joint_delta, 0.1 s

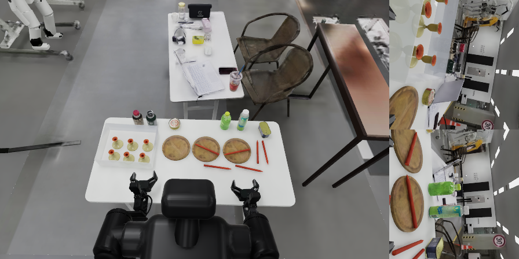R joints 28 0 -12 -93 -11 -21 21, 384 -290 107, 99 11 -5, 10 -99 -8, 107. L joints 23 7 -4 -89 15 -23 3, 416 257 95, 100 4 -7, 5 -99 16, 107. Camera -109 -12 1338, 55 0 -84, 3 -100 2

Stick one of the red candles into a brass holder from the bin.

R493489503487522531494495 L516519504421505595521487
